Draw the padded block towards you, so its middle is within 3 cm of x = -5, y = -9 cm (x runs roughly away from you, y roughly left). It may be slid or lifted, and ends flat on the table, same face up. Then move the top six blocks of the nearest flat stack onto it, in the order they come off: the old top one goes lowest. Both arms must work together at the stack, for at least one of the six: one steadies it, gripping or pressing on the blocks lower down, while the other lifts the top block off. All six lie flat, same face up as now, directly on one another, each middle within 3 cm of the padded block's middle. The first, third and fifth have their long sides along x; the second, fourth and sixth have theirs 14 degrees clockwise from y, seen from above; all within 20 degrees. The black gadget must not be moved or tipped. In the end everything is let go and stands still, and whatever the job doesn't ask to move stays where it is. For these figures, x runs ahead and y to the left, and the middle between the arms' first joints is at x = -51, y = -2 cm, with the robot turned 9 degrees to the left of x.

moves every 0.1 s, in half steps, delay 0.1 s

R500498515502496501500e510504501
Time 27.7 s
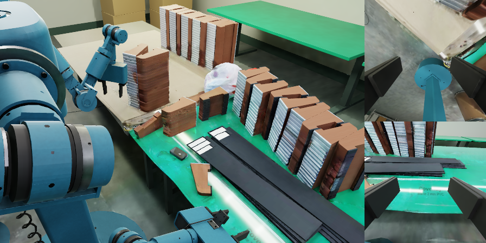C535 R537665364578539549555496417073e417644283 L416665541492600497597507476072e397640495

R497494560508488502500e534514504 L496504499
R494484613512476501500e571528508 L496504499
R483476656516464501500e602534514
R470472679516456501500e630534520
R451476686510450503500e651526526
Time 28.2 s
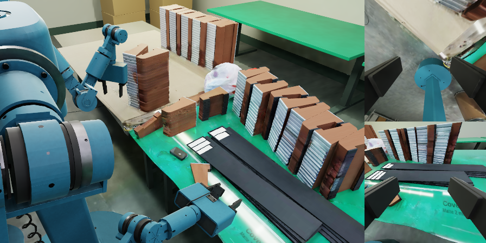C535 R533661392564534569572506431073e434649286 L416664541492600497597507476072e397640496

R436484679503446503500e668514533
R432502653494446500500e672496532
R436526619486450498500e670478532
R448546583478456498500e662462529
R468564545471462498500e650448528
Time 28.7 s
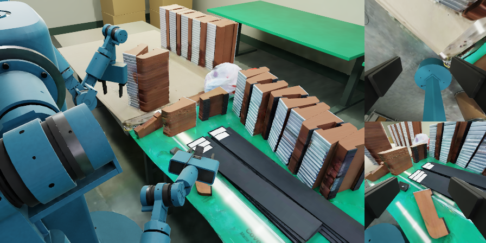C535 R515662433523539589596506472073e477649294 L416665541492600497597507476072e397640495

R492572514470470497500e630442520
R515572492470480497500e610440516
R525560480474488496500e585444510
R528546477480492496500e559456505
R520528483488496499500e533474501
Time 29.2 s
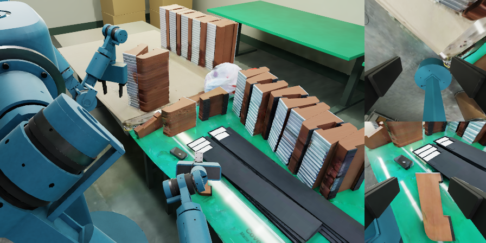C535 R515680435505561579600500493073e507636299 L415665541492600497597507476072e397640495

R509510492e510490501
R501504498
R501504498
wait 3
R501512504
R501520511
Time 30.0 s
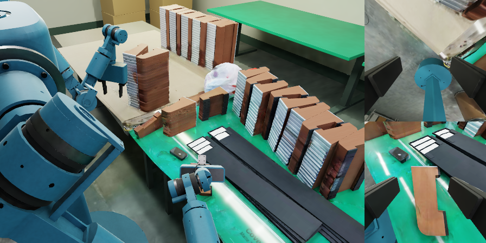C535 R517683433505564576600499494073e511633299 L415665541492600497597507476072e397640495

R501522511
R501524511500502500500e517488511
R500524508e524482511
R503524505
R501524504
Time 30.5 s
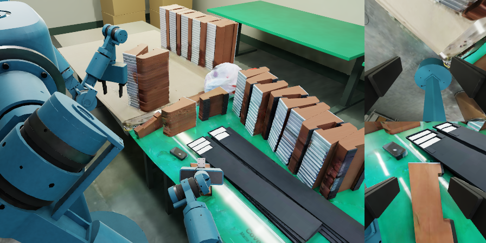C535 R517689436506564576600500493073e513632302 L415665541492600497597507476072e397640495

R501524502
R499520502e513490506
R498518499e517486505
R505512497
R501508498
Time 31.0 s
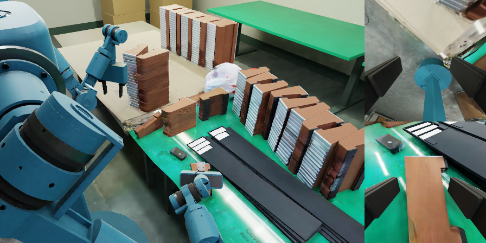C535 R517694437505564576600500493073e514631304 L415665541492600497597507476072e397640495

R500504500500502500460
R500502500500500500460
R500502500499500502471e508494502
R501502498500500500476
R501500498500500500476
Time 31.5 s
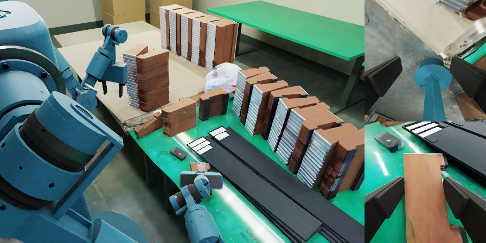C535 R517695437506564576600500493055e514631304 L415665541492600497597507476072e397641495

R500500500500500500476
R496496499 L502504499510504503500
R493492496 L506508500518508503500
R485492494 L509514497526512504500
R479494492 L512516493532514505500
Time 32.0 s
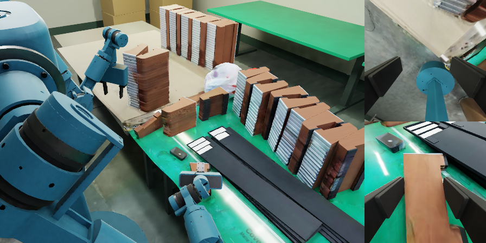C535 R516694436506564576600499493055e514631303 L416666541491599508596511473072e393643492

R478496489 L513518491532514503500
R478498489 L515518492533514501500e437538481
R479504492 L514520489533514501500e429536494
R481508492 L512520493534514499500
R487508494 L513520491530514496500
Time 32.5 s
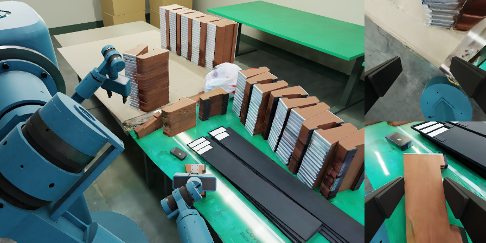C535 R511694434506564576600499493055e511633301 L421670539492591540592522468072e379652485

R493510496 L513520491531514495500
R496506499500500500518 L513518491529512492500e421524514
R500502500500500500518 L511520491528512490500e420520524
R500500500500500500512 L512518495529514488500
L513520491527516487500
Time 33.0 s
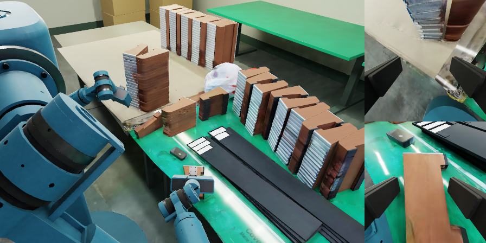C535 R510695433506564576600499493072e509634300 L426674538506576565590523464072e360658485

R500484500 L516496488525516485500
R500468500 L518472482524514484500
R497440516500502500500 L536444471522516482500
R495418532502506501500 L551420463523518480500
R490412549504508499500 L553416461521518477500
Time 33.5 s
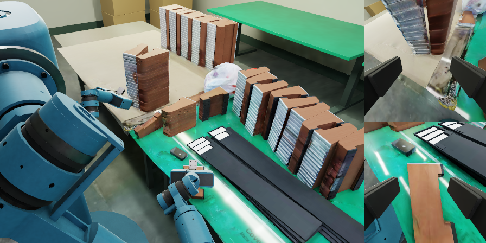C535 R509686435507565576600499491072e512633302 L433667533528555579588518456072e347660485

R486416563504510499500 L553418461519520477500e495502474
R485418566506508500500 L550422465519520477500e486502469
R486420563506508500500 L544428465518520476500
R491442545502506499500 L532448476514518479500
R491462531502504499500 L521468485511514484500e467500486
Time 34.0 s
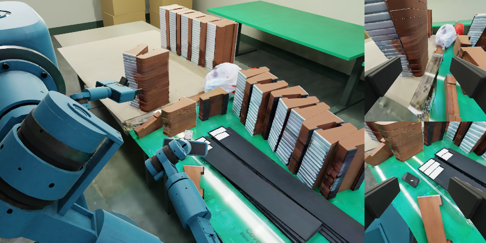C535 R506665450514562577598500482072e513633318 L447645524553531579581508442072e346660483

R495482515 L511486493507506492500e477500472
R497496503 L496502499
hold
hold
hold
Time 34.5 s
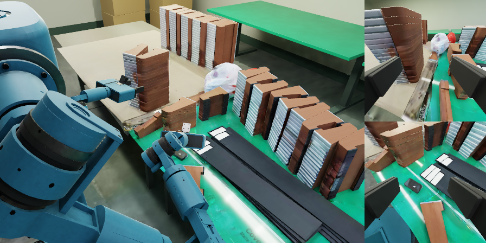C535 R505661453515561578598499481072e513634323 L449641522558524578579506439072e342660481

L528528475495512503500e500500506
L579596415484534506500e501500517
L596648374474544509500e501500523
L564628398480534513500e503500520
L523554459492514506500e502500509
L502506494
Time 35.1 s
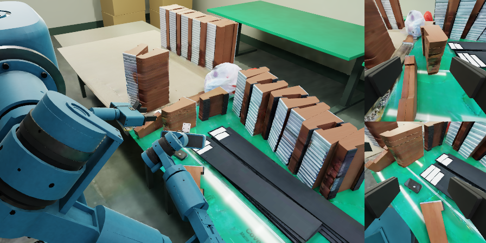C535 R505661453516561578598499481072e513633323 L465667501574538555560500420072e342660485

hold
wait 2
R499502512499500502500e502498513
R494506542499504504500e502494549
R487506580498510506500e500486592
R478502610496514505500e495474630
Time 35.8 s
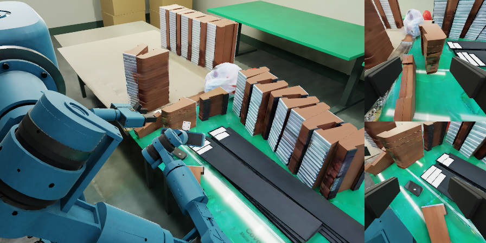C535 R505663459516562576597502478072e513632331 L465667500574539555560499420072e342660485

R471490633499518502500e488458655
R468470645502520499500e476442666
R466452644504520493500e462428664
R465430638509520490500e450418654
R469418620512520487500e442418631
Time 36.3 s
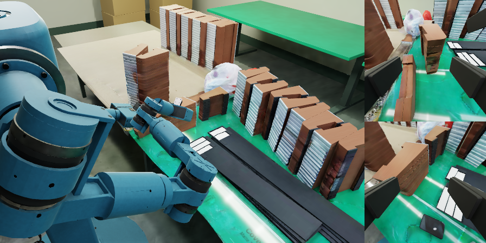C535 R498657494532561572591502458072e507618370 L465667500574539555560499420072e342660485

R471416598515518486500e442426604
R475428572514512489500e451442573
R483454543509506492500e471466541
R493482517e487488515
R497496503
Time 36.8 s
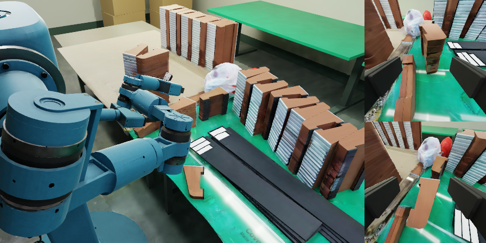C535 R492640514545550574585500448072e495603392 L465667500574539555560499420072e342660485

hold
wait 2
L508508502
L513514504503500497500
R502510501 L515516505504500495500e489500466
R503520503e482534490 L515518505503500497500e486500454
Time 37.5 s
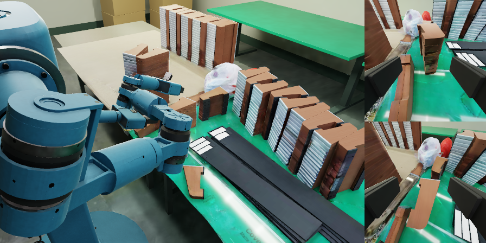C535 R492640514546550574585499447072e495604392 L468669500575536555559499419072e343660485

R503524503e478540489 L510522507503498497500
R499528502 L513518506
R501526502 L515516505503500497500e501500482
R503526503 L517516505504500495500e500500479
R504526501 L513520504503500497500
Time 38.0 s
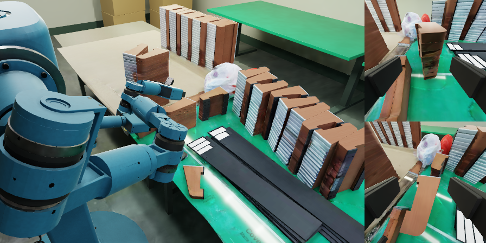C535 R494647515546550573585499447072e491610390 L472673502577531556559499419072e342660480

R504526501501502502500 L515518505503500497500
R503526503e485518495 L517518505503500497500
R501524502 L517516505504500495500
R500526500 L517514507e511500499
R502524501 L517514507503500497500e511500499
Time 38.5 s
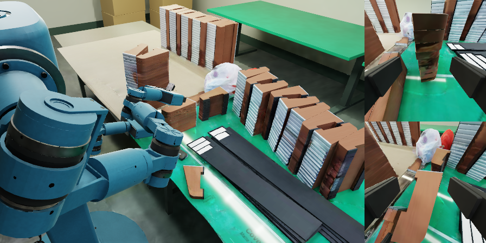C535 R495653515546550573584500447072e489613390 L476678503578527556559499419072e345660480

R502526501 L517514507
R502526501 L518512510
R500524500 L519508512501500498500
R500524500 L519506514
R500522500 L521506514
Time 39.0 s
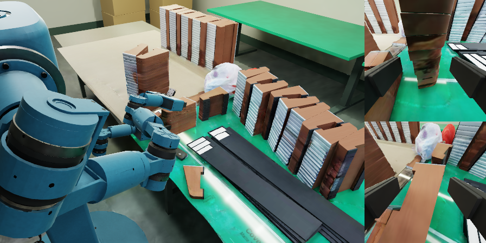C535 R495660516546550573584500447072e486615389 L481682505579525557559499419072e349660482

R500518500 L521504514
R498512499 L519504514
R498508499 L517504513
R499504502500500500460 L510502507500500500474
R499500502500500500460 L504500501500500500474
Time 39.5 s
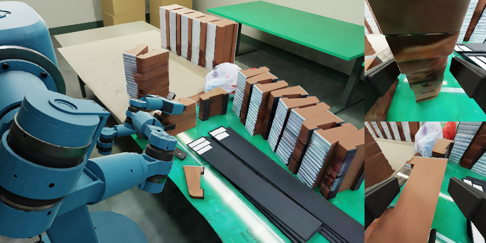C535 R495664516546550573584500447065e485617389 L486683509579524557559500419067e353659484

R500500500500500500471 L500500500500500500486
R500500500500500500480 L500500500500500500495e501500511
R500500500500500500480 L500500500500500500495
R500500500500500500480 L500500500500500500495
R500492500 L500500500500500500505
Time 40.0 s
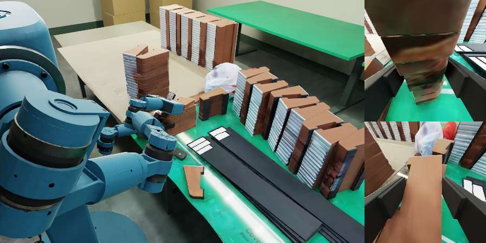C535 R495664516546550573585500447051e485616389 L486683509578524557559499419052e354659485

R500482500
R500478500
R500476500
R500474500
R500474500
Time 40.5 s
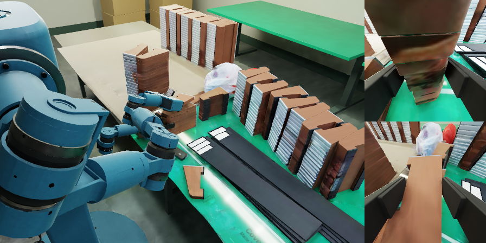C535 R494659516546550573585500447051e486615389 L486683509578524557559499419052e354659485

R501474498
R501474496
R502478492500502500490 L500500500500500500521
R502480486 L500500500500500500521
R503482484500502500490 L500500500500500500511
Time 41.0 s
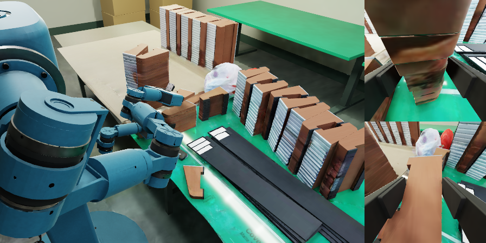C535 R495652514547550573584500446051e489613389 L486683509579524557559499419067e354659485

R505484483500504500490
R503480484 L486488490
R501476488 L472476481
R503460482500504500490 L452462478
R505446476 L436448477
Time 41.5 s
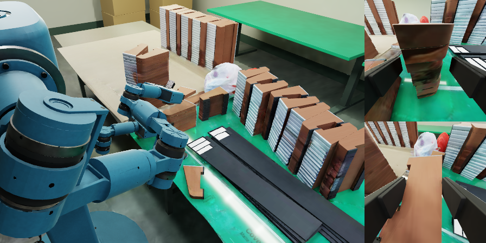C535 R495646510549550572583500444051e492612388 L482678507579524557559499419072e350660484

R505444476500504500490 L434448505501500498500
R502446478e507496498 L435450535
R502446478500502500490e505500497 L436450548
R503446476500504500490 L438448548501500498500e434492518
R502446478500504500490 L438450546e436490521
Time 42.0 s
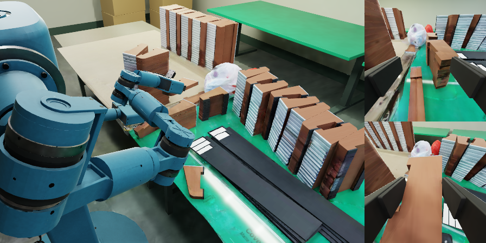C535 R497631503551550569580500441051e496610387 L465664512579523557559499419072e333659487

R502446478502504501490 L435450550502500499500
R501458484 L451460538
R501470490 L465472527
R502484494e491508502 L481484513
R501496498e487512500 L495498503
